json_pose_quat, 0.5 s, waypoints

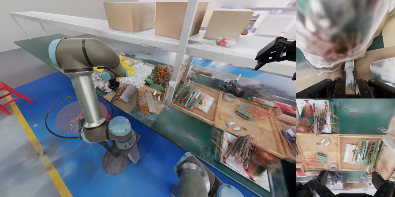R 324 -189 559, 49 0 -87, 0 100 0, 87. L 337 752 13, 0 0 -100, 98 -19 0, 14. Camera -121 0 716, 57 38 -73, 55 -83 0
{"right": {"position": [0.324, -0.189, 0.559], "rotation": [0.256, 0.000, 0.967, 0.000], "gripper": 0.087}, "left": {"position": [0.337, 0.752, 0.013], "rotation": [0.003, -0.772, -0.635, 0.000], "gripper": 0.014}}

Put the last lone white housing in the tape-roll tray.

{"right": {"position": [0.325, -0.189, 0.559], "rotation": [0.256, -0.001, 0.967, 0.000]}, "left": {"position": [0.336, 0.751, 0.052], "rotation": [0.003, -0.772, -0.635, 0.001], "gripper": 0.013}}
